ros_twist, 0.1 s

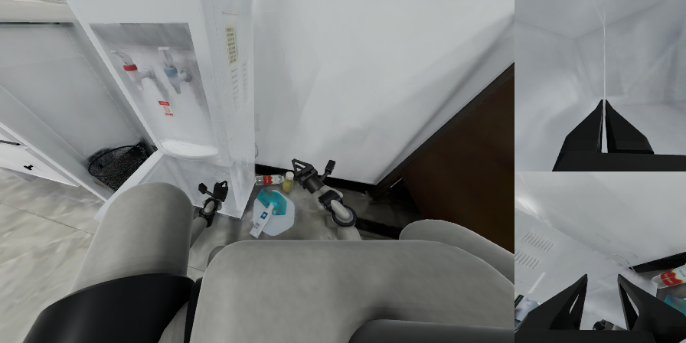R 488 -92 344, 87 47 13, 32 -34 -88, 49. L 576 244 124, 97 -15 -17, 12 -30 95, 2. Base. Camera 63 60 743, 70 1 -72, 0 -100 -1

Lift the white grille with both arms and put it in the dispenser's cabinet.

right_twist: {linear: {x: 0.000, y: 0.000, z: 0.000}, angular: {x: 0.00, y: 0.00, z: 0.00}}
right_gripper: {position: 0.049}
left_twist: {linear: {x: 0.090, y: -0.027, z: -0.038}, angular: {x: -0.10, y: 0.63, z: 0.22}}
left_gripper: {position: 0.000}
cmd_vel: {linear: {x: 0.000, y: 0.000}, angular: {z: 0.00}}
